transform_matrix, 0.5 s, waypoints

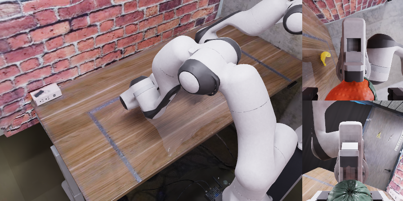R 560 127 196, 1 100 -1, 94 -1 34, 42. L 560 128 195, -1 -100 0, -34 0 94, 78. Camera -137 799 1046, 54 -42 -73, -61 -79 0
right matrix: -0.339 0.941 0.008 0.560 0.008 -0.006 1.000 0.127 0.941 0.339 -0.006 0.196; gripper: 0.042
left matrix: 0.940 -0.341 -0.009 0.560 -0.007 0.005 -1.000 0.128 0.341 0.940 0.002 0.195; gripper: 0.078

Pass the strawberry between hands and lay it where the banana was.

right matrix: -0.339 0.941 0.007 0.560 0.007 -0.005 1.000 0.127 0.941 0.339 -0.005 0.196; gripper: 0.012
left matrix: 0.940 -0.342 0.002 0.561 0.002 0.001 -1.000 0.128 0.342 0.940 0.002 0.194
